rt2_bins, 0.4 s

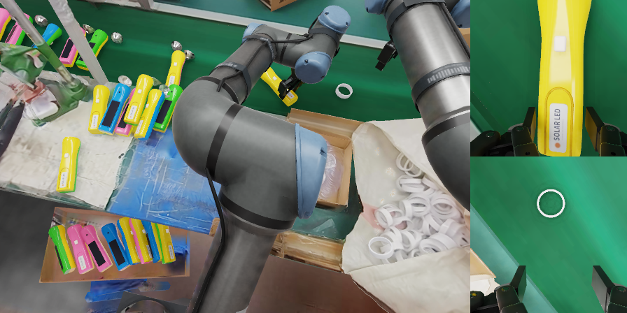R 812 -250 179, 0 0 -100, 82 -57 0, 64. L 774 3 16, 2 21 -98, 75 -65 -12, 50. Camera 147 68 768, 42 8 -90, 20 -98 1

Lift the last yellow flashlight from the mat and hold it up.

0 128 128 128 128 128 128 67 128 128 147 128 128 128 83
